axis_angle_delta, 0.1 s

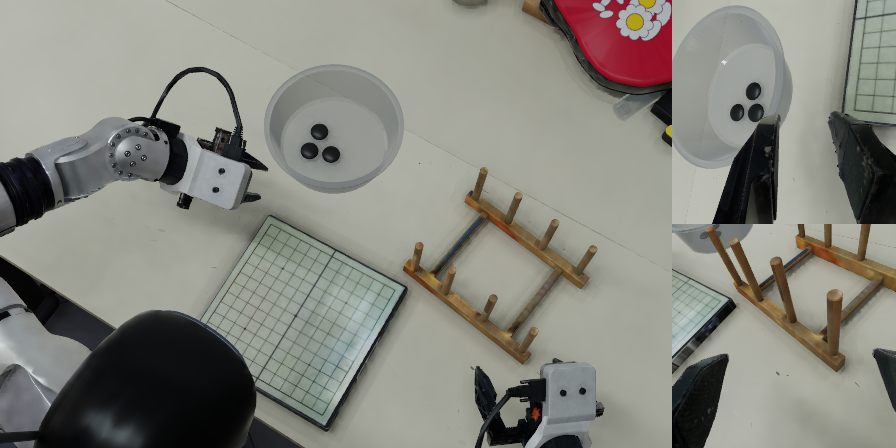R 296 -185 83, 61 64 -47, 64 -74 -18, 83. L 327 169 93, 46 -56 -68, -87 -17 -46, 28. Camera -19 -158 1076, 33 21 -92, 53 -85 0

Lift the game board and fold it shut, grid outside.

right position: 0.0 0.0 0.0
left position: -2.0 0.8 -0.3; rotation: 0.21 -0.43 -0.88 11.8; gripper: 2.0
